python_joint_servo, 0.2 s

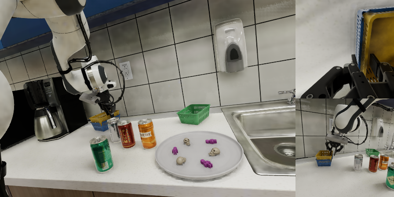R joints 6 36 16 -98 -20 150 53, 707 257 78, 30 9 -95, 35 91 20, 28. Camera -39 -269 287, 92 34 -17, 31 -93 -20
arm.servo_j([0.103, 0.626, 0.273, -1.704, -0.350, 2.621, 0.922])
arm.gripper.move(0.028)

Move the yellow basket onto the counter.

arm.servo_j([0.103, 0.640, 0.275, -1.698, -0.357, 2.644, 0.907])
arm.gripper.move(0.029)
